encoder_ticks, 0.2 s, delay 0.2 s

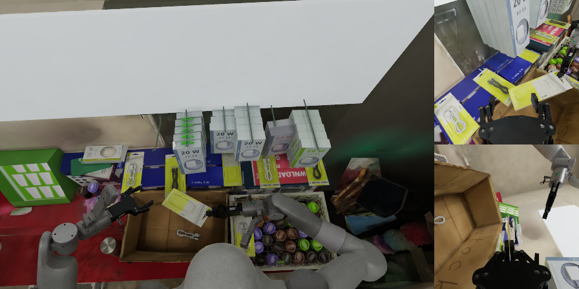R joints 43 57 -61 -119 -14 -34 15, 289 52 288, -3 99 -14, 18 14 97, 1. L joints 40 66 -73 -125 -64 55 -54, 334 280 409, 60 -65 -47, -73 -68 0, 69. Camera 71 11 1237, 49 -1 -87, -5 -100 -2
2533,2701,1352,691,1892,1664,2222,1,2500,2798,1222,631,1323,2674,1431,69

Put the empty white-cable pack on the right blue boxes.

2587,2713,1270,628,1876,1935,2156,0,2500,2798,1222,631,1323,2674,1431,70
